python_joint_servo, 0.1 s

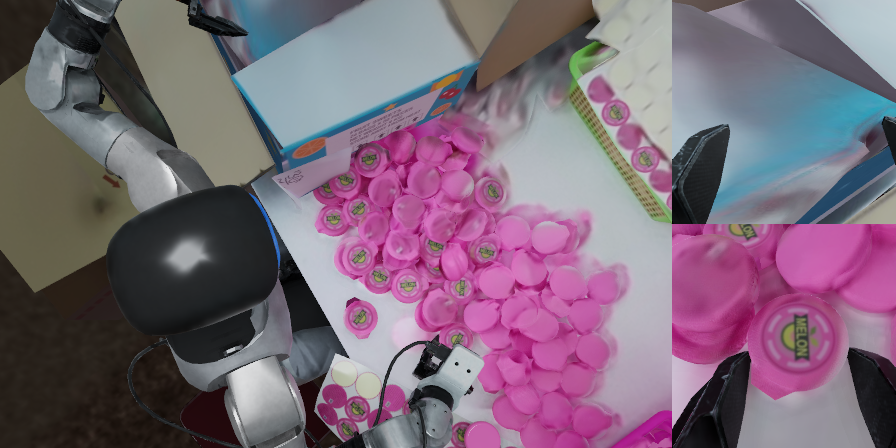R joints 3 -37 -7 -17 13 41 43, 264 -205 15, 60 43 -68, 58 -82 -1, 52. L joints 58 70 91 -2 -46 43 -82, 162 358 238, 70 -37 -61, -45 -89 3, 82. Camera 109 -87 938, 7 16 -99, 92 -40 0
right.servo_j([0.051, -0.642, -0.117, -0.300, 0.225, 0.711, 0.751])
right.gripper.move(0.052)
left.servo_j([1.009, 1.227, 1.585, -0.032, -0.803, 0.754, -1.427])
left.gripper.move(0.082)

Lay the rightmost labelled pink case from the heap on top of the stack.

right.servo_j([0.073, -0.648, -0.133, -0.324, 0.233, 0.715, 0.756])
right.gripper.move(0.044)
